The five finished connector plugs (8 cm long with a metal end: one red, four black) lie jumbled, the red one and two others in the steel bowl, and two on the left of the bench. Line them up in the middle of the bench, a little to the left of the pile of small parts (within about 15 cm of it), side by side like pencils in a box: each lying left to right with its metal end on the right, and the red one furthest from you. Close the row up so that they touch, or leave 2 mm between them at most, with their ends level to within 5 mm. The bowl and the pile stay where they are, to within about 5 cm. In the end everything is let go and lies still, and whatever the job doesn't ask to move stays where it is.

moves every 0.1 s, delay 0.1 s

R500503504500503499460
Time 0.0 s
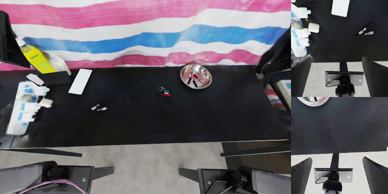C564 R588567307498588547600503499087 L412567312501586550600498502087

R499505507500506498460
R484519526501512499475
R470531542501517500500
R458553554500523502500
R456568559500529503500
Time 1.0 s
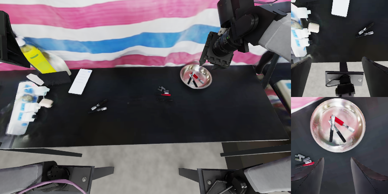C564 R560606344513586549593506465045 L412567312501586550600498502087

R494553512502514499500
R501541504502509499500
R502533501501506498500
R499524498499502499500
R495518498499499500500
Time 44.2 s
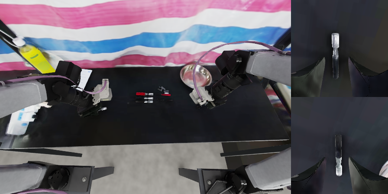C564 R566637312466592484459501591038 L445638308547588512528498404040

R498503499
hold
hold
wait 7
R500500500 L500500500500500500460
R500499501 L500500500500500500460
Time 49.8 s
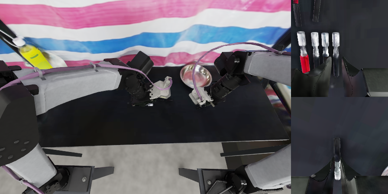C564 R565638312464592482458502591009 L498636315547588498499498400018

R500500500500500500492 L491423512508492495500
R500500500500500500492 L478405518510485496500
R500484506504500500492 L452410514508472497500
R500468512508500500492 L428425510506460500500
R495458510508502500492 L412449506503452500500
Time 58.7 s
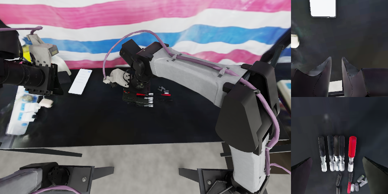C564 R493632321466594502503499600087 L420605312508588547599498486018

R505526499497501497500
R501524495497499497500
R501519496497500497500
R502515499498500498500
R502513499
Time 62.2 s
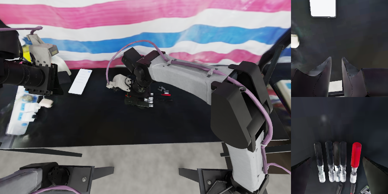C564 R494640320468595500503501600087 L420605312508588547599498486018

R500500500500500500462
R500500500500500500479
hold
hold
hold
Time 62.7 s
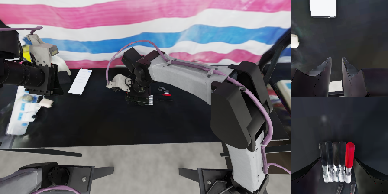C564 R494640320468595499503501600053 L420605312508588547599498486018

R500500500500500500507
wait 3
R500500500500500500520
R500500500500500500520
R500500500500500500512
hold
hold
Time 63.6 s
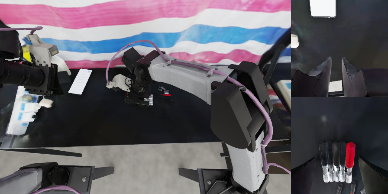C564 R494640320468595499503501600073 L420605312508588547599498486018

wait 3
R496476504504500503500
R493453508507500506500
R494436507507500506500
R492421508508500507500
R492433509505500505500
R494454507502500501500
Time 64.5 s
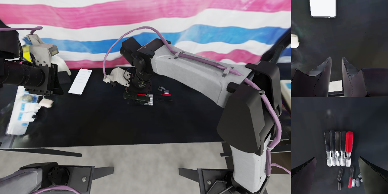C564 R494626320467594500503501600072 L420605312508588547599498486018

R496473505
R495487505
R499504502499500498500
R500512500498500497500
R500512500498500498500
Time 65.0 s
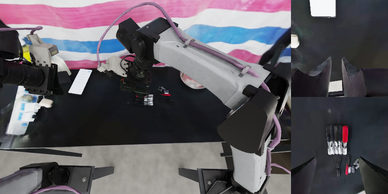C564 R493615321466594501503499600072 L420605312508588547599498486018

R500510500
R500510500498500498500
R500510500498500498500
R500510500
R500510500
R500510500
R500510500
R500510500
R500510500
R500510500
R500508500
R500504500
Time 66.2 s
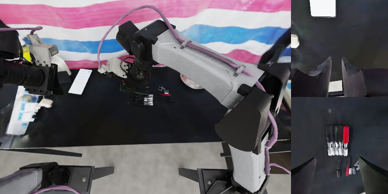C564 R493618321467595500503501600072 L420605312508588547599498486018

hold
R500498501
R500498501
R500498501
hold
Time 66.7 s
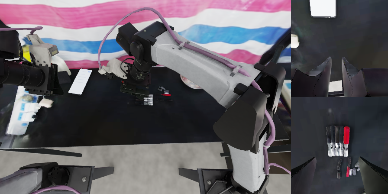C564 R494619321468595499503501600072 L420605312508588547599498486018

R500498501
R500498501
R500498501
R499498501
R499498501
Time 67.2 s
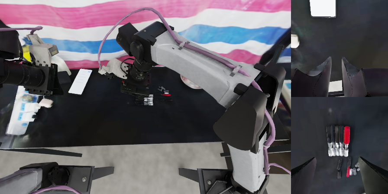C564 R494619320468595499502502600072 L420605312508588547599498486018

R499498501
R499498501
R499498501
R499498501
R499498501
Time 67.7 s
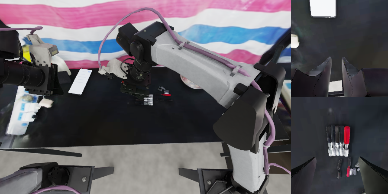C564 R494619320468595499502502600072 L420605312508588547599498486018

R499498501
R499498501
R499498501
R499498501
R499498501
done
